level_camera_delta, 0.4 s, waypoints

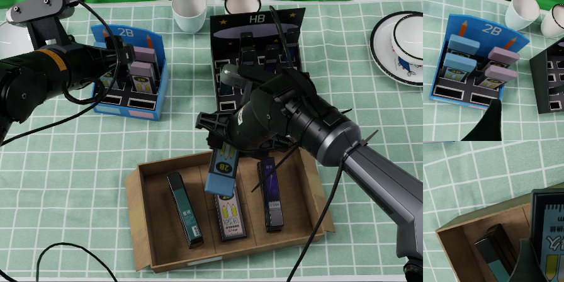R 22 710 298, -28 95 12, 94 30 -16, 45. L -164 576 379, 28 73 63, 94 -34 -3, 78. Camera 851, -1 92 39, 100 1 0

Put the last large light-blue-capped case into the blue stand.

R490444554506532531455 L513468522493466479501
